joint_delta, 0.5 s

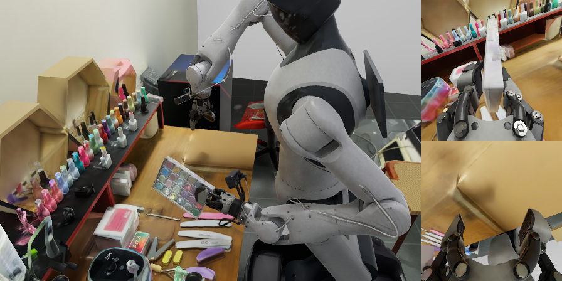R joints -129 77 116 -103 117 43 10, 401 -161 143, 4 -3 -100, -51 -86 0, 95. L joints 134 -79 -92 -118 98 1 36, 296 233 156, 96 -24 16, -18 -94 -29, 25. Camera 88 950 890, 19 -79 -58, -97 -23 0

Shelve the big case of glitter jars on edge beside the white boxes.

R517534469501517468522499 L418428570476473533298475
